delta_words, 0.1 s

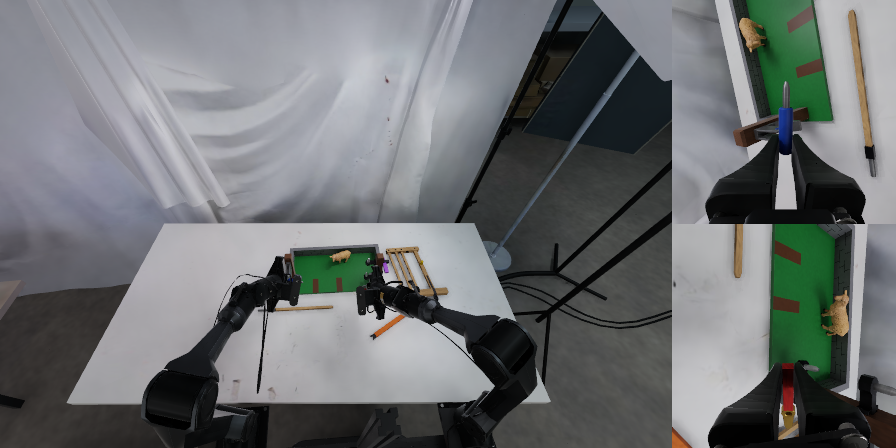R 99 849 464, -35 74 57, -8 -63 77, 9. L -166 787 464, 21 74 64, -17 67 -72, 11. Camera 967, 0 75 66, 100 1 0

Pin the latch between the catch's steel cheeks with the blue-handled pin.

R left 43 up 43 away 3 tipaway 6 ccw 4 tipleft 11 close 9 L left 41 up 22 away 6 tipaway 10 ccw 6 tipleft 1 close 11
